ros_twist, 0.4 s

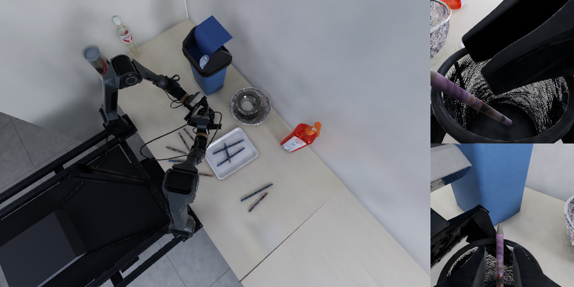R 383 54 115, 69 67 -27, 69 -72 0, 25. L 373 64 67, 23 -88 -41, -97 -26 0, 86. Camera 191 -265 911, 16 21 -97, 79 -61 0

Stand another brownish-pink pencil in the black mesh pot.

right_twist: {linear: {x: -0.012, y: -0.025, z: 0.004}, angular: {x: -0.07, y: 0.03, z: -0.02}}
right_gripper: {position: 0.026}
left_twist: {linear: {x: 0.000, y: 0.000, z: 0.000}, angular: {x: 0.01, y: 0.00, z: 0.00}}
left_gripper: {position: 0.070}
